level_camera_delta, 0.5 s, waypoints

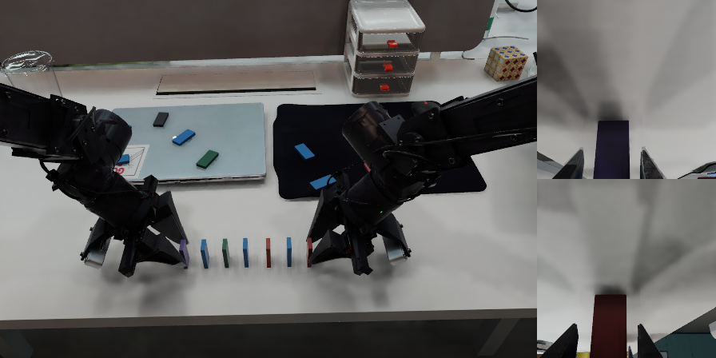R 54 487 384, -58 81 -1, 1 -1 -100, 36. L -142 486 383, 53 85 -1, -1 1 100, 36. Camera 520, -2 68 74, 100 3 0

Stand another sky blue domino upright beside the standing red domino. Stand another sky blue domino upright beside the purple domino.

R508489500503496497501 L489485503504503503502
